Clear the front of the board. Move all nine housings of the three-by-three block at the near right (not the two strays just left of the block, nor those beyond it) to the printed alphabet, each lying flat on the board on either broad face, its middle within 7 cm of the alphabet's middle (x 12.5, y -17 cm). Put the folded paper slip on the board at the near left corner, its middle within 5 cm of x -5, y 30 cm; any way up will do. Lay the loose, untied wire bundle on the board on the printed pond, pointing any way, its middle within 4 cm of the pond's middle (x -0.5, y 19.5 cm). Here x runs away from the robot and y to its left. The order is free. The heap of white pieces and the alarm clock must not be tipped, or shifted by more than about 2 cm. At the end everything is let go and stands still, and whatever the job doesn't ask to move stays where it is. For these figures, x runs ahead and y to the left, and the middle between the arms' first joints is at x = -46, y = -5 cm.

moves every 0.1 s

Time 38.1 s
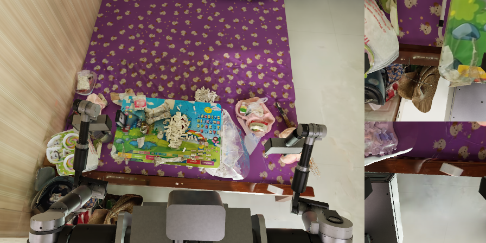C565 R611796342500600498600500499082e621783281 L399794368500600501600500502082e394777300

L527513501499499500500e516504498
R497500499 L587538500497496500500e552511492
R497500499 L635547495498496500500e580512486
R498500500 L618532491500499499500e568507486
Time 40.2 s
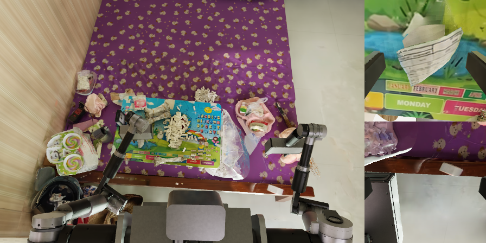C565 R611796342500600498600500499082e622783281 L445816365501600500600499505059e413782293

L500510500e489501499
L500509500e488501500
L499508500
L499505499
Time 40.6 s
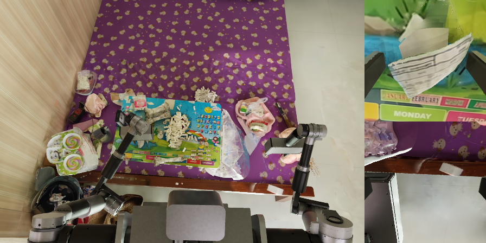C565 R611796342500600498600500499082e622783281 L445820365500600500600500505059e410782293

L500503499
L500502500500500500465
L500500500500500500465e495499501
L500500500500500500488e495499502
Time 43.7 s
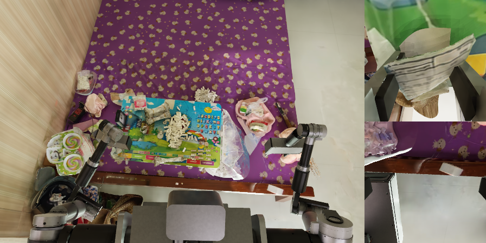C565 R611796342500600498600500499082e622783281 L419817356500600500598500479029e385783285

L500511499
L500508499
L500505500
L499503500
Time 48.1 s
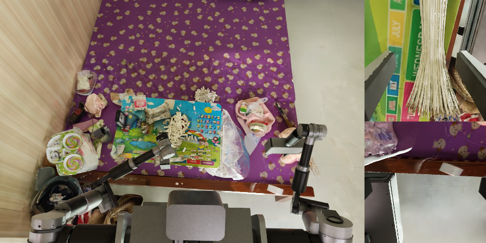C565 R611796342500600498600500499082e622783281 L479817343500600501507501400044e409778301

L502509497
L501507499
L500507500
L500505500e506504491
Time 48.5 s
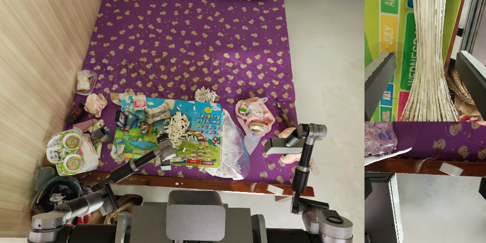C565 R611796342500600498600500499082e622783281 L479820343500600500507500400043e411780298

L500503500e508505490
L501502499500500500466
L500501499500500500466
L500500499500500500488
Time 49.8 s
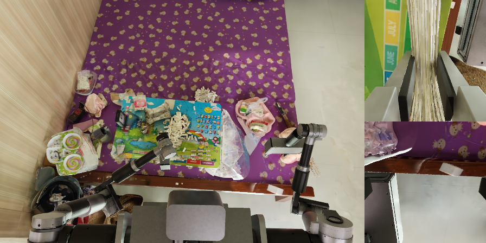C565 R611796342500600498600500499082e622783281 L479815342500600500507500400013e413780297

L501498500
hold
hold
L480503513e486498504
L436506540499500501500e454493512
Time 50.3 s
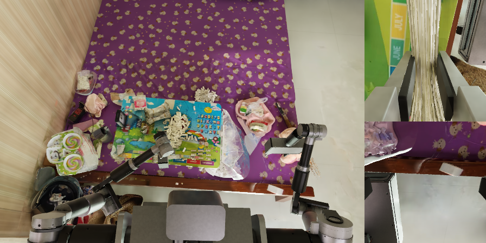C565 R611796342500600498600500499082e622783281 L473816346501600499506499400013e409779298

L400502561e432486517
L413495553501498500500e443485513
L459495524e473493505
L492498505
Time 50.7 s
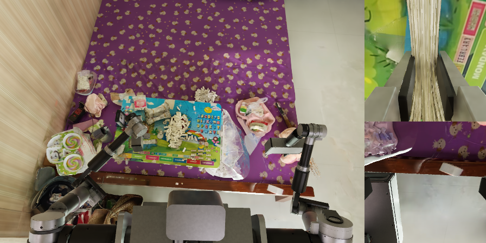C565 R611796342500600498600500499082e622783281 L446814363500600500508500400013e391775303

hold
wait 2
L500505500
L500510500
L500512499
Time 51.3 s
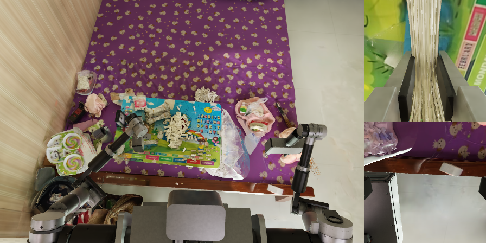C565 R611796342500600498600500499082e622783281 L447817363500600500508500400013e391775302

L499509500
L499507500
L500507500
L500505500
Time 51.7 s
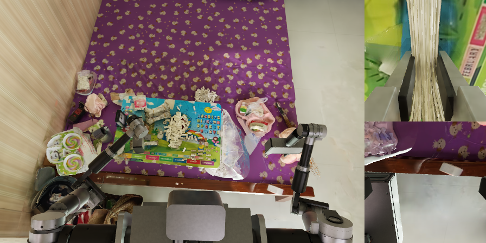C565 R611796342500600498600500499082e622783281 L447820363500600500508500400013e391776301

L500503500
L500501500500500500523
L500500500500501500523
L500500500501501500508
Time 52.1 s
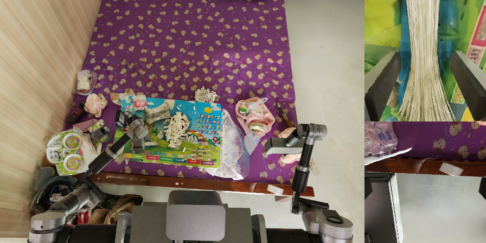C565 R611796342500600498600500499082e622783281 L447820363500600500507500400036e391776301

hold
hold
hold
L499494500
L500488500
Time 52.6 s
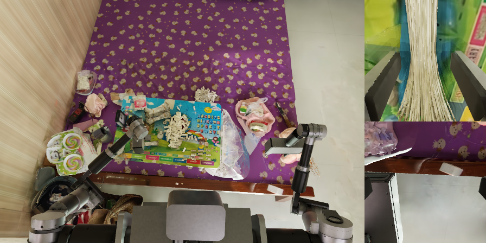C565 R611796342500600498600500499082e622783281 L447819363500600500507500400036e391776301

L500486500
L501486501
L501485501
L500491500
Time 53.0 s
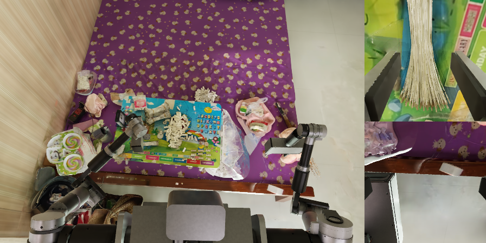C565 R611796342500600498600500499082e622783281 L447814363500600500506500400036e391775303

L500498501
hold
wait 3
L492486501499499500500e498496505
L476454502e492488514
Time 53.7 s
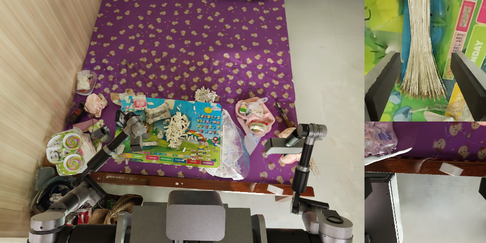C565 R611796342500600498600500499082e622783281 L444809362500600499507499400036e391774305

L464432502e487483519
L469443502e489485516
L486475501e495493507
L497495501
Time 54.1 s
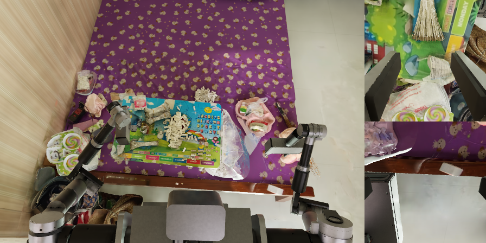C565 R611796342500600498600500499082e621783281 L434790363500600500508500400036e388769310

hold
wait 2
R492502503500497501500e496500502
R471508511499487502500e486500507
R443516518499475503500e472500513
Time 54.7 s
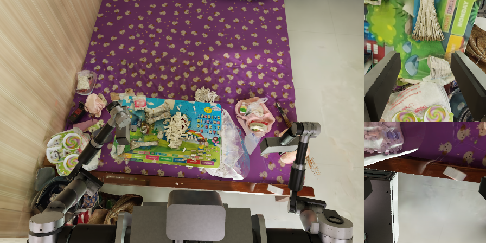C565 R603799345499600497599502513082e617783283 L434790363500600500508500400036e388769310

R416521522499464505500e460499517
R396522520499457505500e451496520
R384521514500452504500e446492521
R380518506502450502500e444489519
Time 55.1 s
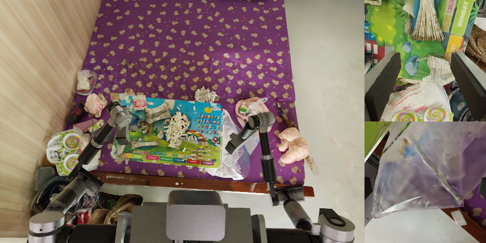C565 R559809354495600495570507571082e598781291 L434790363500600500508500400036e388769310

R385515498503451500500e446486517
R397513492504455499500e451485514
R416510490504462498500e459486510
R438507490503471498500e468488507
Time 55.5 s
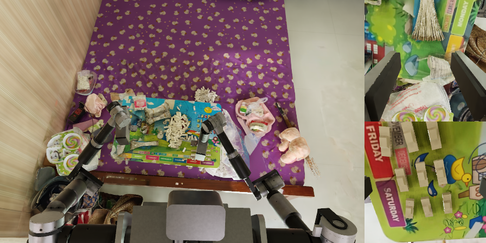C565 R520814352499600498516502599082e580775296 L434790363500600500508500400036e388769310

R464503493502483499500e481492504
R487500497501494499500e493497502
R498500500
hold
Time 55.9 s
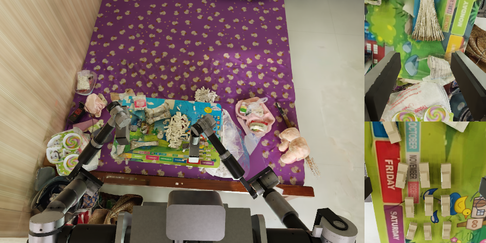C565 R513815350500600499505501600082e575774297 L434790363500600500508500400036e388769310

hold
hold
R502505499500500500491
R504511498500501500491
R503509498
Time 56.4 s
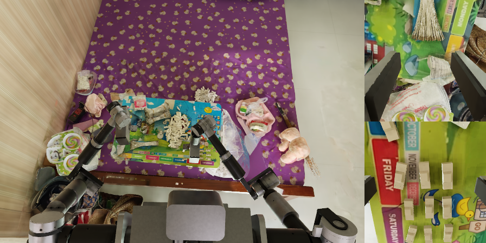C565 R514817350500600499506501600075e576774297 L434790363500600500508500400036e388769310

R502509499
R500510500e509501503
R501507499e509500505
R502505501
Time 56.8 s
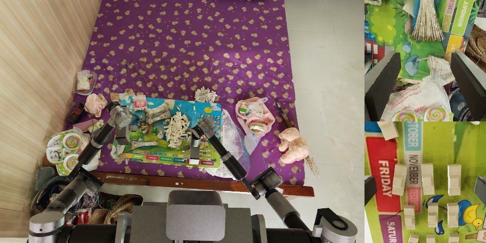C565 R514820350500600499506501600075e578775297 L434790363500600500508500400036e388769310

R500507500
R500506500
R501503500
R500501500500500500460
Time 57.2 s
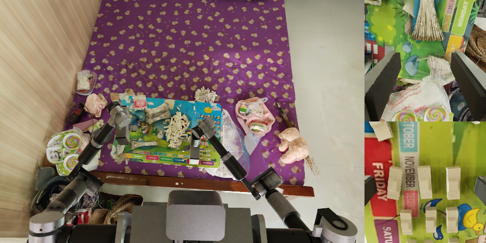C565 R514822350500600499506501600062e579775297 L434790363500600500508500400036e388769310

R500501500500500500460e505499504
R500500500500500500472e505499504
R501500501500500500484
R500500499500500500494
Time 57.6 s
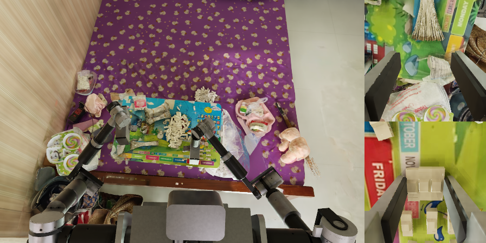C565 R514822350500600500506500600026e580775297 L434790363500600500508500400036e388769310

hold
hold
hold
R500494500
R500488500
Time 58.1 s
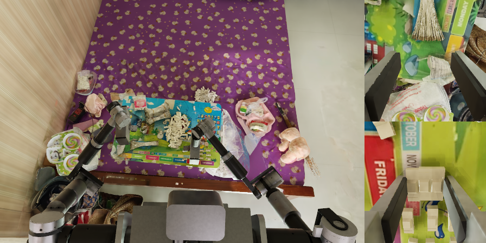C565 R515821350501600499506501600026e580775298 L434790363500600500508500400036e388769310

R499486501
R499486500
R500485500
R500491501e505496508
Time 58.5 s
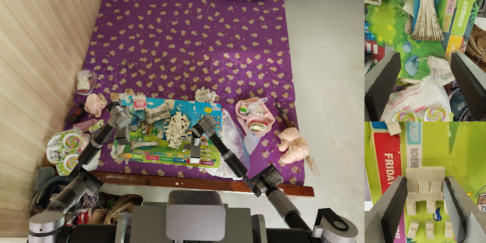C565 R515815350501600499506501600026e579773300 L434790363500600500508500400036e388769310

R499498501e506498506
hold
hold
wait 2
R502500506e501499502
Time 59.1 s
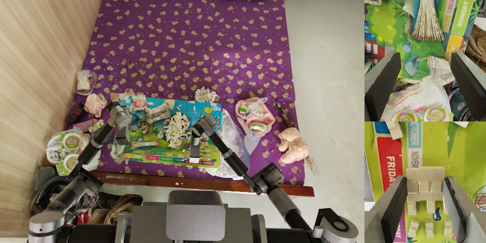C565 R514815350500600499506501600026e580772302 L434790363500600500508500400036e388769310

R506501523e500493510
R511502544e500486519
R516502558500499500500e499479526
R520500564e498475529
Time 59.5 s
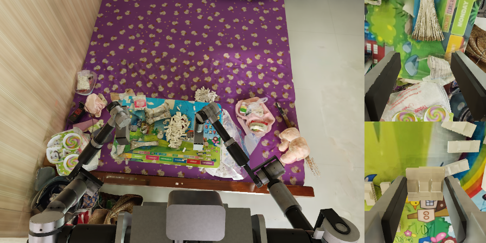C565 R520816369500600499505501600026e580766309 L434790363500600500508500400036e388769310

R522499562500499500500e498473528
R520497554e498474525
R517497540500499500500e499478520
R511497524e500486512
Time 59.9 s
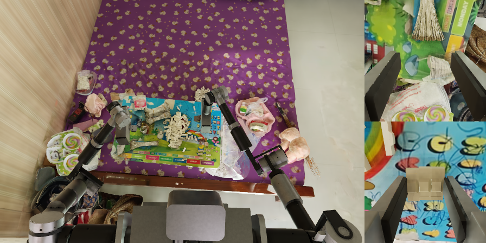C565 R528816389501600499503501600026e580757318 L434790363500600500508500400036e388769310

R504498510e500494505
R500499502
hold
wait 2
R500506500
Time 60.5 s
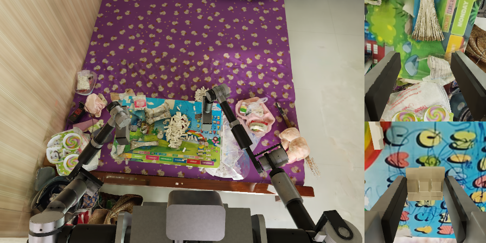C565 R529816391500600500503500600026e580755320 L434790363500600500508500400036e388769310

R500511500
R501512500
R500509500
R500507499
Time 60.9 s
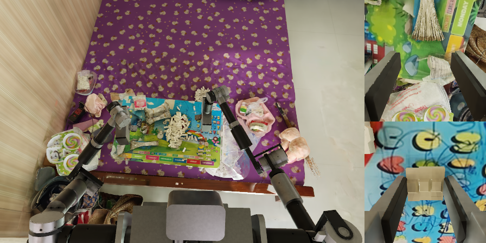C565 R529819391500600499504501600026e579756319 L434790363500600500508500400036e388769310

R500507499
R500506500
R500504500
R500501499500500500512
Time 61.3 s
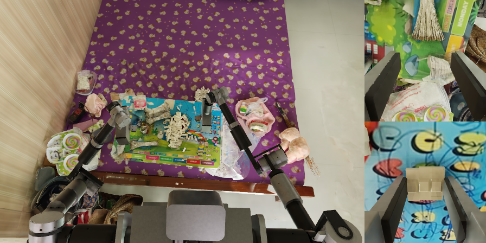C565 R529821391500600499504501600030e579756319 L434790363500600500508500400036e388769310

R500500500500500500512
hold
hold
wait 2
R500495500
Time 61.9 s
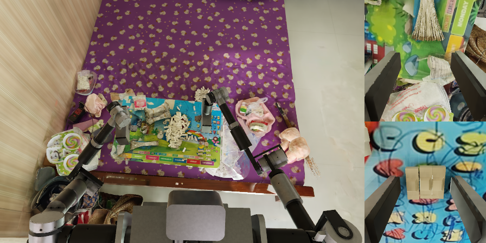C565 R529821390500600499503501600038e579756319 L434790363500600500508500400036e388769310

R500490500
R500487500500500500529
R500486500500500500529
R500486501500500500507
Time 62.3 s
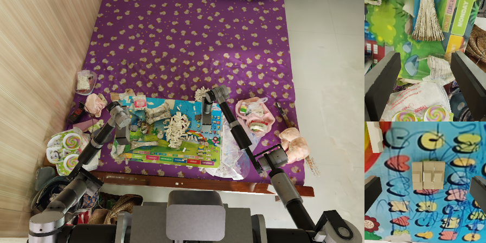C565 R529816390501600499503501600067e579756319 L434790363500600500508500400036e388769310

R499488501
R500494501
R500498500
hold
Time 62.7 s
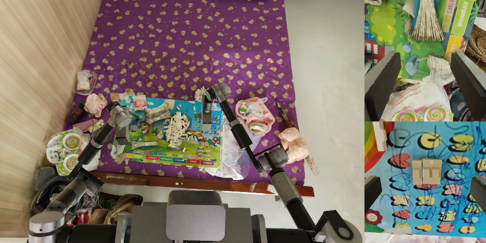C565 R528814390500600499503501600067e579755320 L434790363500600500508500400036e388769310

hold
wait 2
R499501496e502504497
R497503483e504513490
R495505466500499500500e506524480
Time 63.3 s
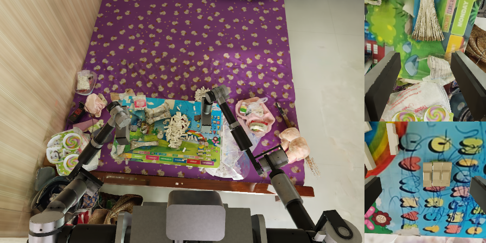C565 R527814386500600499503501600067e580758317 L434790363500600500508500400036e388769310

R493507451e508532472
R493507442500498500500e509534466
R495505438e509533464
R496502440500498500500e508529465
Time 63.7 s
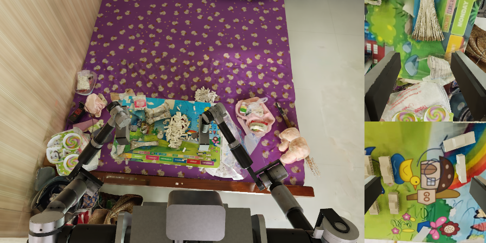C565 R524815362500600499501501600067e583771305 L434790363500600500508500400036e388769310

R497501450e507522471
R499501468e505513481
R500501488e502506492
R500500497
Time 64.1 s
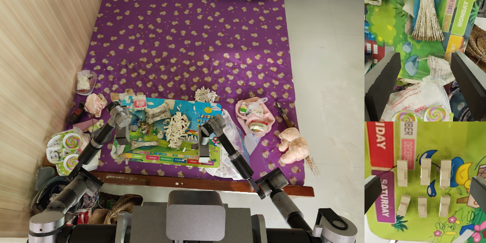C565 R524816351500600499500501600067e585776297 L434790363500600500508500400036e388769310

hold
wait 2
R500506500
R500511499
R500512498
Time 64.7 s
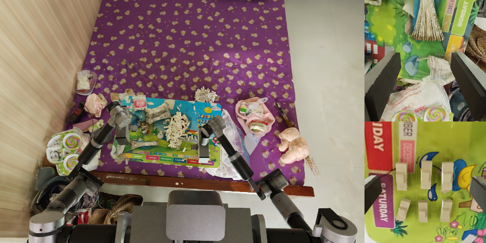C565 R524818351500600500500500600067e585777296 L434790363500600500508500400036e388769310

R500510499
R500508499
R501507499
R500505500
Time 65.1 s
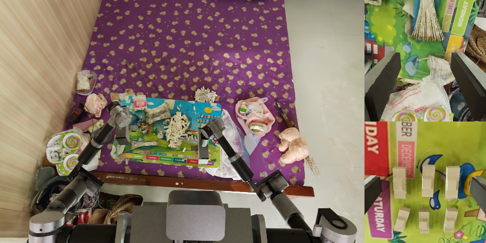C565 R524821350500600499500501600067e585778295 L434790363500600500508500400036e388769310

R500504500
R500502500500500500460e505500502
R500500499500500500460e505499503
R501500500500500500479
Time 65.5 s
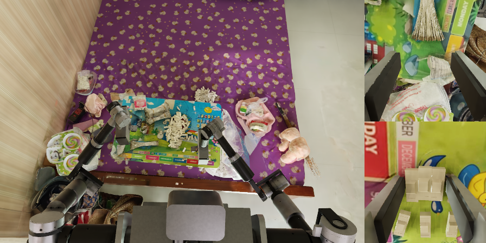C565 R524822350500600499500501600029e586778296 L434790363500600500508500400036e388769310

R501500501500500500491
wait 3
R500500500500500500507
R500494500
R500488500
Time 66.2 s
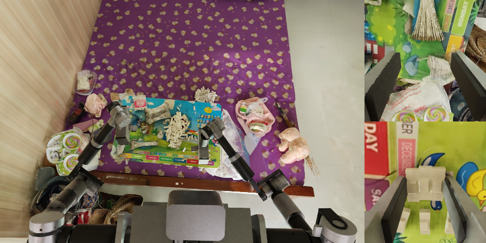C565 R524821350501600499500501600026e586777296 L434790363500600500508500400036e388769310

R499486500
R499486500
R500485501
R500491501
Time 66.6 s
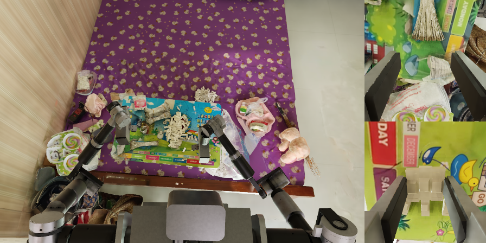C565 R525816350501600499500501600026e586776298 L434790363500600500508500400036e388769310

R500498500
hold
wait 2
R501500507e500498503
R505501524e499493511
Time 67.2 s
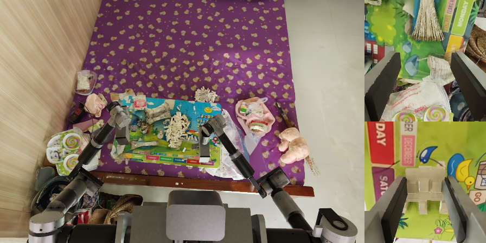C565 R525816352501600499500501600026e586775300 L434790363500600500508500400036e388769310

R510502544500501500500e498486520
R514501558501502500500e497480527
R518500563e496476530
R520499560500502500500e496474529
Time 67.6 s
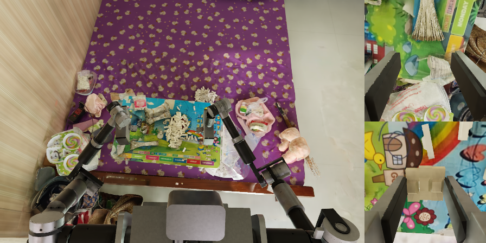C565 R532817376501600500502500600026e585767309 L434790363500600500508500400036e388769310

R518497553e496474527
R514497540e496478522
R509498523e498486513
R504499509e499494505
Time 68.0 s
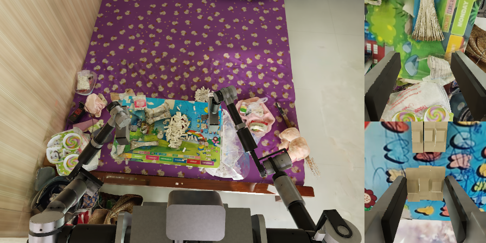C565 R537816390500600500503500600026e584760317 L434790363500600500508500400036e388769310

R501499502
hold
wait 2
R499506500
R500511500
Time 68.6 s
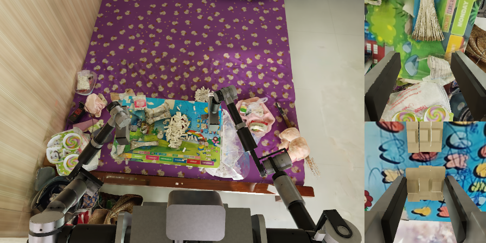C565 R537817391500600500503500600026e584759317 L434790363500600500508500400036e388769310

R500512499
R500510499
R500508499
R500507500
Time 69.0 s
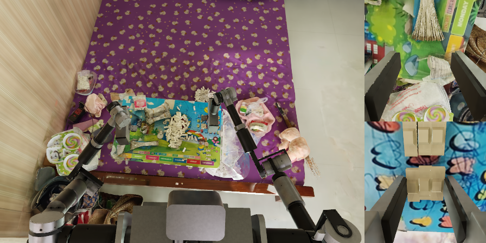C565 R537820391500600500503500600026e584760316 L434790363500600500508500400036e388769310

R500505500
R500503499
R500502499499500500514
R500501500499500500512
